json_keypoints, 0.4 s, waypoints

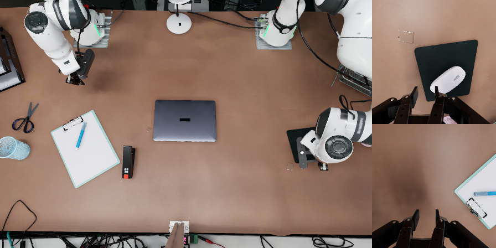R 350 -444 145, 1 -2 -100, 98 -20 1, 37. L 678 606 80, -10 37 -92, -99 -3 10, 37. Camera 858 28 1039, -31 0 -95, -1 100 0
{"right": {"points": [348.9, -441.7, 265.4, 321.9, -438.7, 145.1, 377.4, -450.3, 145.7]}, "left": {"points": [690.6, 561.8, 190.6, 650.0, 605.1, 82.4, 706.8, 606.7, 76.8]}}

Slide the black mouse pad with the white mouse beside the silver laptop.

{"right": {"points": [350.6, -445.5, 271.7, 322.2, -440.1, 151.7, 378.7, -450.9, 151.6]}, "left": {"points": [731.0, 631.5, 171.9, 688.1, 678.6, 66.2, 745.1, 679.9, 59.3]}}
